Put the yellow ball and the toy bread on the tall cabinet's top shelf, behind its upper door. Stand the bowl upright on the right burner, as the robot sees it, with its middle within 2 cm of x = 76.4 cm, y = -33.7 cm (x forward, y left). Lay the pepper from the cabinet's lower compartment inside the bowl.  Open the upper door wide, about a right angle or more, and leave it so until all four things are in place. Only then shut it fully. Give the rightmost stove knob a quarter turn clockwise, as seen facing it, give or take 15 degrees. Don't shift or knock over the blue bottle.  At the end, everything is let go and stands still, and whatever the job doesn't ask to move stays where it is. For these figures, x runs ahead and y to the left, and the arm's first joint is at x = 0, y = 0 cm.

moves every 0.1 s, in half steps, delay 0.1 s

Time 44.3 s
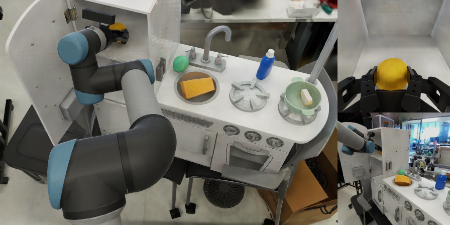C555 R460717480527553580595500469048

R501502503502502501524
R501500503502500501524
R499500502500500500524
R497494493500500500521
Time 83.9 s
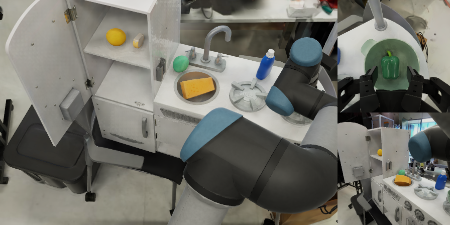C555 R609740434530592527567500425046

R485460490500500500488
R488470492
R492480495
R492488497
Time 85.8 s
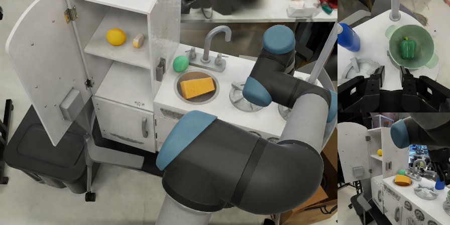C555 R587734437531592524565497424028

R291484505493504493500
R231478492490504489500
R294482490494502491500
R226472469493502486500
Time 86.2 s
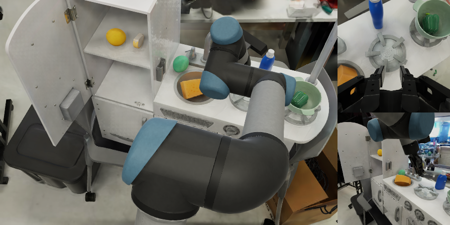C555 R557732438534592519564492424028

R287478471496502488500
R223466446498500482500
R288474452500500486500
R228462423501498479500
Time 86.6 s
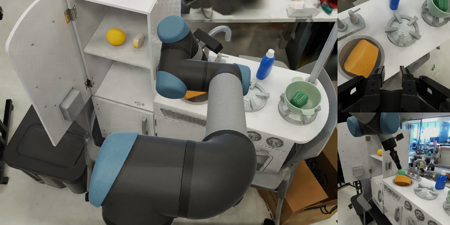C555 R528729435539590517563487423028

R291468436503498485500
R239456402507498478500
R301466420506498483500
R258454385511496476500
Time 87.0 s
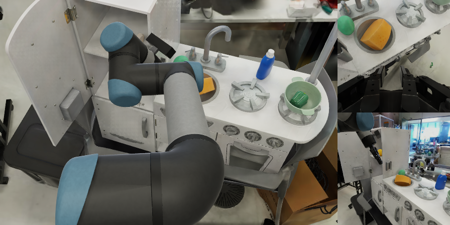C555 R499725426546587518562483424028

R316464409509496482500
R280452376515492477500
R263442348521490475500
R307450372518490480500
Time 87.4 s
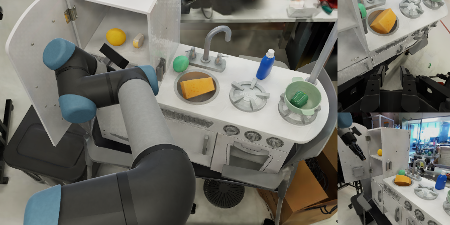C555 R477721416552583522562481424028

R302444354523488479500
R312442349526486481500
R323442346528486483500
R345446356526486486500
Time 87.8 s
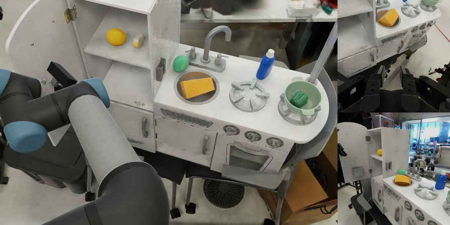C555 R449714397558574533564483425028

R385458387521488490500
R426472423514492493500
R457484455509496497500
R479492477
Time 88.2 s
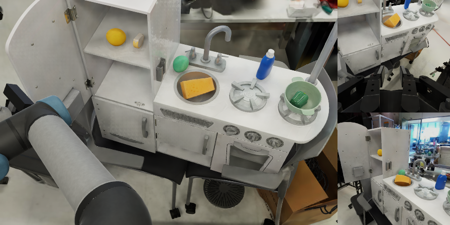C555 R433709382560568542567486427028

R490496489
R496498495
hold
hold
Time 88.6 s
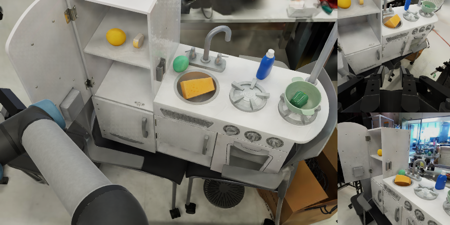C555 R431708380560567544567487427028

R490496508501498498500
R460490531506496499500
R416482562512492496500
R368476593518488495500
R323474614524486492500
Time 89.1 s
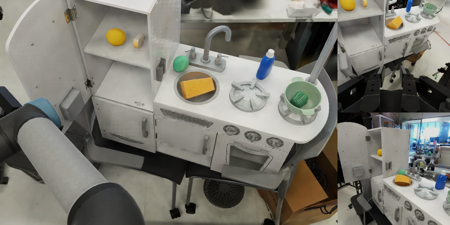C555 R427706383560565546568489428028

R292476622529484492500
R279482616532484492500
R285490599530484494500
R309498576528486494500
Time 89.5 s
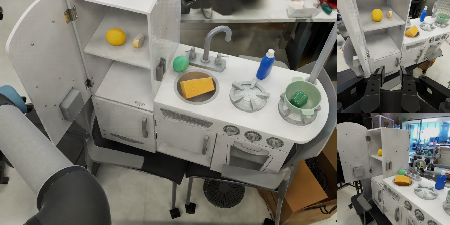C555 R404703397559558557572494431028

R354504553519488496500
R403506532514492497500
R442506519507496497500
R471506512
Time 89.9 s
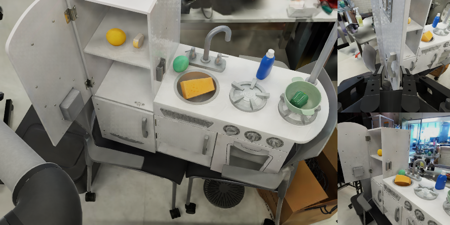C555 R385702404556551565576500435028

R486506507
R492506505
R495506504
R498506503
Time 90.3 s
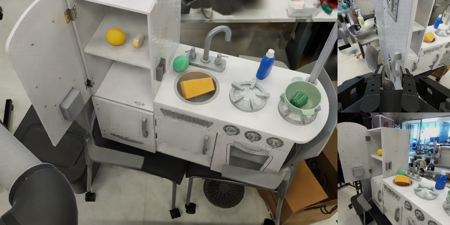C555 R383702405556550566576500435028

R499506502
hold
hold
hold
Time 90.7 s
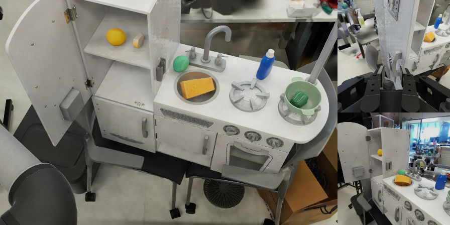C555 R382703405557550566576499435028

hold
hold
R508500510502502501472
R516498520500502500472
R521498530500504500472
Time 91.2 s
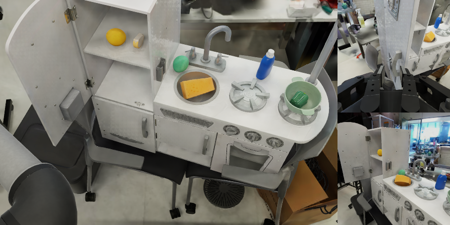C555 R383703406557550566576499435028

R526500536
R528500542500506500484
R528500542500506500500
R523500534
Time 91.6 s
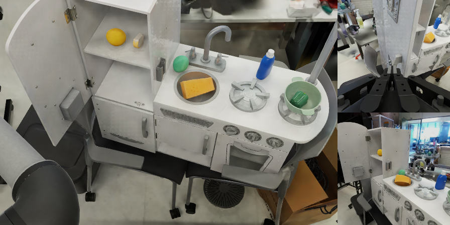C555 R385703409558550565575499434001

R523498534
R523498534500504500499
R520498528
R525500528500504500499
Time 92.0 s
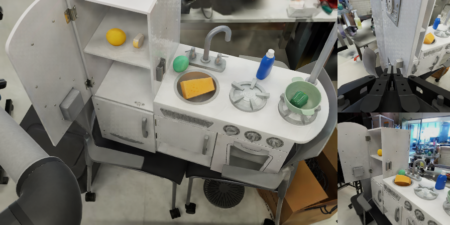C555 R388703413559550564574500432001

R527500527500506500499
R535500523
R542500520
R535500516
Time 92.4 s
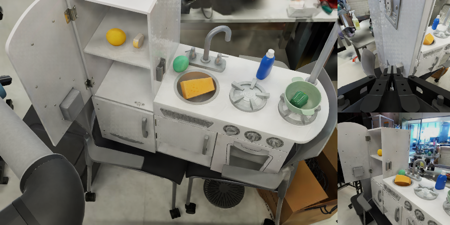C555 R391703416560550563573500431001

R538496508
R539494502
R533492497
R535492494
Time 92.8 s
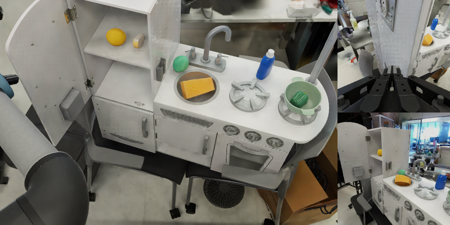C555 R395704417561550562572499430001

R540492490
R544492488
R548492486
R549492484
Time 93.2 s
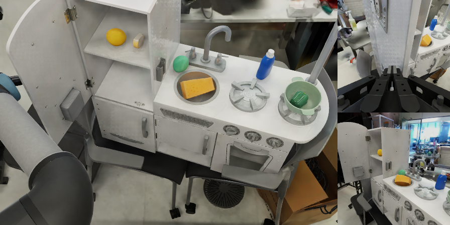C555 R400704416561550562572499430001

R549492484
R539492487
R540492490
R540492490
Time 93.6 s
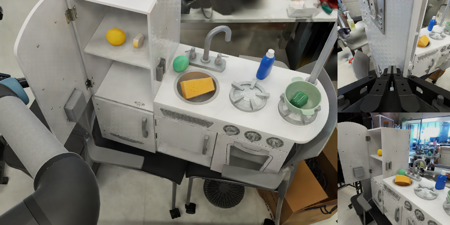C555 R405704415561550562572499430001

R533492493
R538492494
R539494495
R533494497
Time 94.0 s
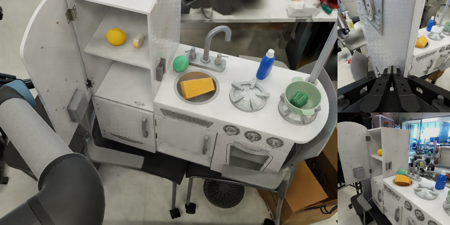C555 R409704414561550562572499430001

R536494500500498500499
R539492502
R534492503
R536492507501496503499
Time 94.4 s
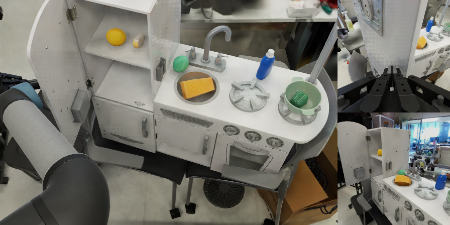C555 R413704413560550562572499431001

R539492509501496503499
R532492509
R535492513500494500499
R535494516500494500499
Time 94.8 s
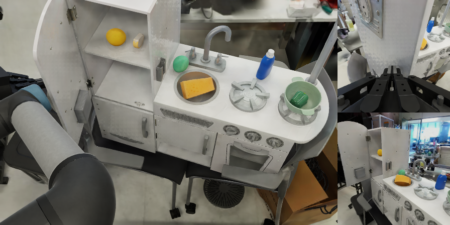C555 R417704414559550563573500432001

R529494514
R531494518500494500499
R532494521500494500499
R527492517
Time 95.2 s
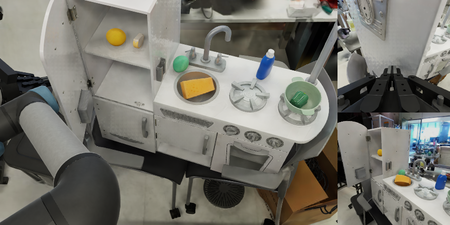C555 R420704416558550565575499434001

R529492521502494501499
R532492524502492501499
R535492527502492501499
R538492530500492500499
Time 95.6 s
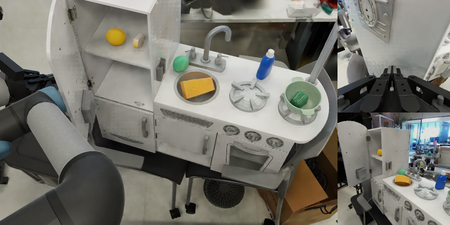C555 R423704419556550566577500436001

R539494532500492500499
R539494532500490500499
R531494525500492500499
R531492525500492500499
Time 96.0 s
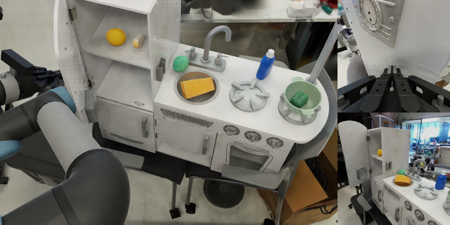C555 R428704422553550568579499438001

R533492526500492500499
R535492527500492500499
R537492531502492501499
R530492524502494501499
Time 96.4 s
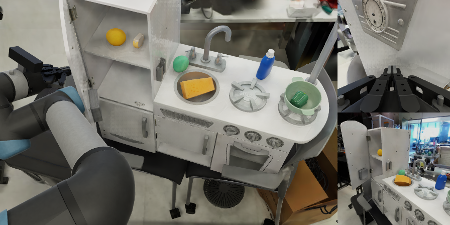C555 R431704426551550570581499441001

R531492525502494501499
R531494525500492500499
R535494527500492500499
R537494531500490500499
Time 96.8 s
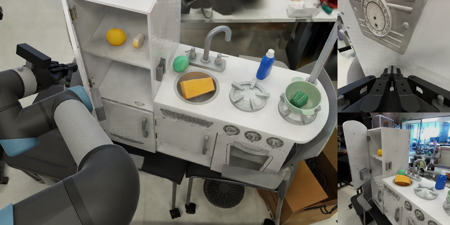C555 R435704429549550571583500444001

R530494524500492500499
R531492525500492500499
R533492526500492500499
R535492527500492500499
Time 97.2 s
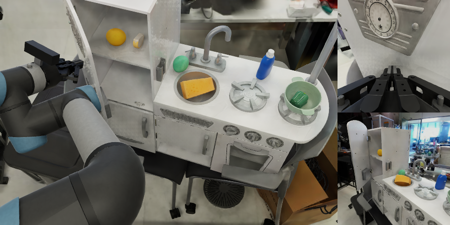C555 R438704432547550573584499446001

R537492531502492501499
R530492524502494501499
R531492525502494501499
R531494525500492500499
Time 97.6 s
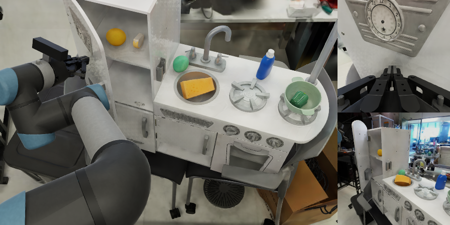C555 R442704435544550574586500449001

R535494527500492500499
R537496531500492500499
R530494524500494500499
R531494525500494500499
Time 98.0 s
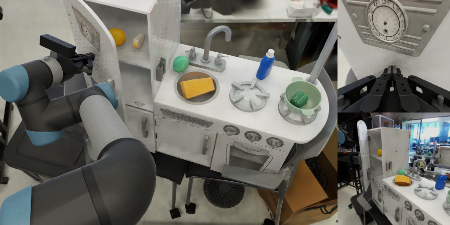C555 R445704438542550576588500452001

R531496525500492500499
R535496527500492500499
R537498531500490500499
R530498524500492500499
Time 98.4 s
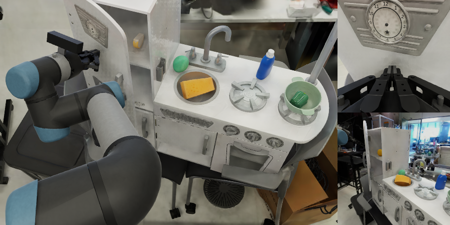C555 R449703441540550577589500454001

R531498525500492500499
R531498525500492500499
R534498529500492500499
R537498531500492500499
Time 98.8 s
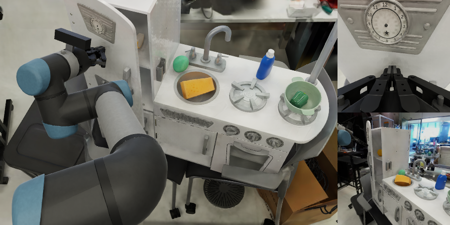C555 R453703445536550578591500458001

R530498524500494500499
R530500527500494500499
R530500527500494500499
R530500527500494500499
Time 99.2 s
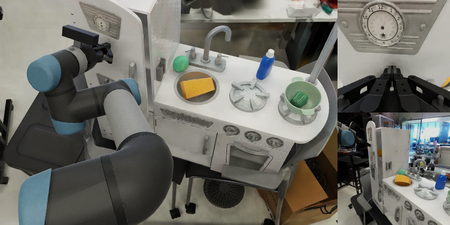C555 R456703448534550579592500461001

R529500526501494498499
R525500524
R517498518
R511498512
